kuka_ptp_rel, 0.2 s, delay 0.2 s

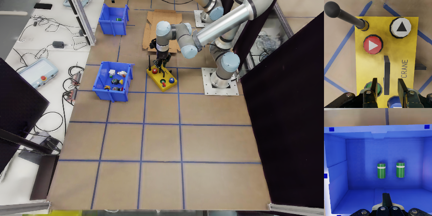R joints 91 -35 23 -79 -90 3, 835 -228 226, -1 1 -100, -3 -100 -1, 0. L joints -76 -88 -123 -59 90 68, 440 348 129, -1 0 -100, -80 -59 1, 32. Camera 465 1133 1020, -3 -46 -89, -100 -1 3

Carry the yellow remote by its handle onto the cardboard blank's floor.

R: GRIP(0.1)
L: PTP_REL {A1 0.03, A2 -0.84, A3 -0.81, A4 1.64, A5 0.00, A6 0.03}
L: GRIP(32.1)
